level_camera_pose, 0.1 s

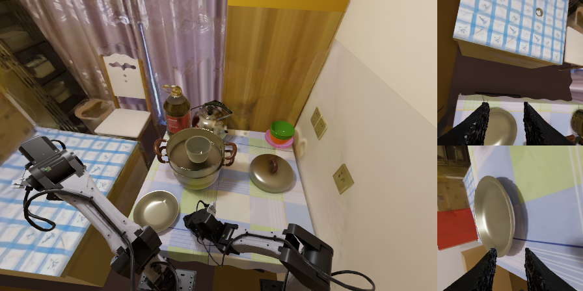R -103 776 308, -65 58 49, 53 81 -26, 31. L -444 515 306, -51 80 31, -1 -36 93, 37. Camera 870, 2 72 69, 100 -3 0
R474694327435558549553581474031 L389629326449580531499464593037

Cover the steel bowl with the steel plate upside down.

R467696327431552551546585475030 L393625327451579538504459591038
